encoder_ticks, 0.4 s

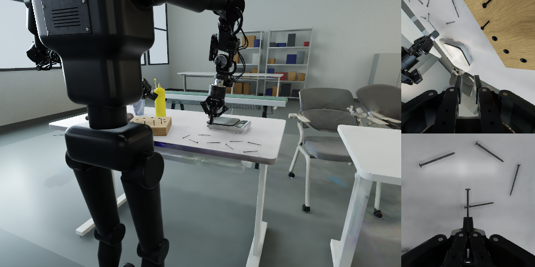R joints 80 -20 -41 58 -28 38 -8, 358 -231 68, -5 16 -99, -6 98 16, 1. L joints -22 35 -29 -107 -92 9 -14, 328 52 168, 49 -69 -52, 34 71 -62, 20. Camera -575 -596 339, 87 39 -31, 41 -91 0
2954,1820,1578,2709,1729,2481,1962,1,1803,2446,1717,829,999,2151,1893,20

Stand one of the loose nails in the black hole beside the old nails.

2940,1784,1650,2756,2229,2380,1715,0,1803,2446,1717,829,999,2151,1893,20
